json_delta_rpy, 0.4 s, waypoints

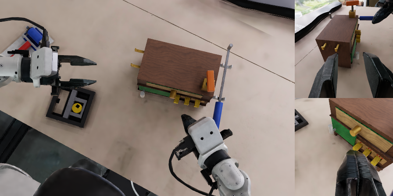R 268 -50 117, 43 76 -49, 87 -49 1, 0. L 247 165 166, 51 -83 -23, -86 -51 -5, 31. Camera 146 -27 832, 17 10 -98, 50 -87 0

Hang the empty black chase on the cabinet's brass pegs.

{"right": {"position": {"x": -2.6, "y": 0.6, "z": -4.1}, "rotation": {"roll": -0.3, "pitch": 1.2, "yaw": 0.0}}, "left": {"position": {"x": -12.2, "y": 17.0, "z": -20.4}, "rotation": {"roll": 11.8, "pitch": -2.3, "yaw": -15.9}, "grip": 0.37}}
